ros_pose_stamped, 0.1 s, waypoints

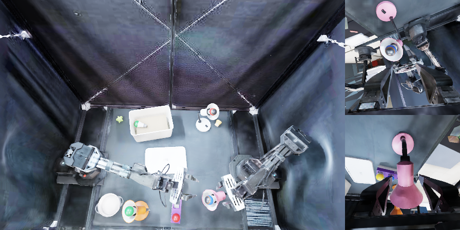R -148 -257 210, -9 27 -96, -95 -31 0, 61. L -126 -119 296, -3 -79 -61, 95 -21 23, 52. Camera -219 6 1230, 44 -1 -90, 2 -100 3
right_pose: {position: {x: -0.1484, y: -0.2570, z: 0.2100}, orientation: {x: -0.801, y: 0.581, z: 0.115, w: 0.084}}
right_gripper: {position: 0.0614}
left_pose: {position: {x: -0.1257, y: -0.1190, z: 0.2956}, orientation: {x: 0.730, y: 0.523, z: -0.269, w: 0.347}}
left_gripper: {position: 0.0519}

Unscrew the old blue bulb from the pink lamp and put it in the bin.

right_pose: {position: {x: -0.1498, y: -0.2510, z: 0.1911}, orientation: {x: -0.813, y: 0.565, z: 0.113, w: 0.082}}
right_gripper: {position: 0.0618}
left_pose: {position: {x: -0.1262, y: -0.1182, z: 0.2957}, orientation: {x: 0.732, y: 0.522, z: -0.268, w: 0.345}}
left_gripper: {position: 0.0513}
